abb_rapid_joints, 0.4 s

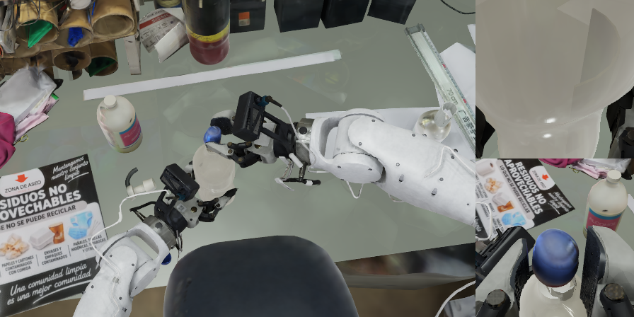R joints 14 -38 -14 -102 -3 -20 6, 483 -9 328, 33 91 -25, 94 -34 0, 34. L joints 73 -74 -59 -87 73 -21 -1, 487 -9 119, 64 -76 -10, -77 -64 0, 76. Camera 60 10 1230, 38 -6 -92, -14 -99 0
T_ROB_R: MoveAbsJ [13.5,-38.3,-14.2,-102.2,-3.2,-19.7,5.8], vmax, fine, tool0;
T_ROB_R: g_MoveTo 33.5;
T_ROB_L: MoveAbsJ [72.7,-73.9,-58.5,-87.2,72.9,-21.2,-1.1], vmax, fine, tool0;
T_ROB_L: g_MoveTo 76.5;

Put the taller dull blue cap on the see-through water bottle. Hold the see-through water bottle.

T_ROB_R: MoveAbsJ [8.2,-38.8,-12.9,-100.9,-7.4,-19.5,3.9], vmax, fine, tool0;
T_ROB_R: g_MoveTo 0.0;
T_ROB_L: MoveAbsJ [72.7,-73.9,-58.5,-87.1,72.9,-21.2,-0.9], vmax, fine, tool0;
T_ROB_L: g_MoveTo 36.2;
